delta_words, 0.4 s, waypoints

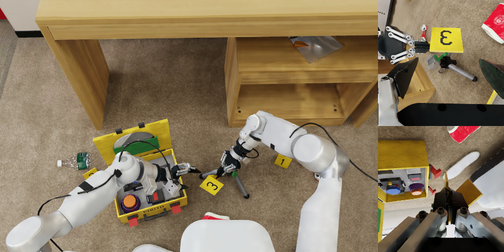R 94 1306 455, -54 72 -44, 43 -22 -88, 3. L 0 1255 426, 77 63 10, -54 72 -43, 88. Camera 1581, -1 88 47, 100 1 0

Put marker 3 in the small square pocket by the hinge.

R left 1 tipaway 0 close 3 L right 41 down 33 away 6 tipnear 1 cw 1 open 1
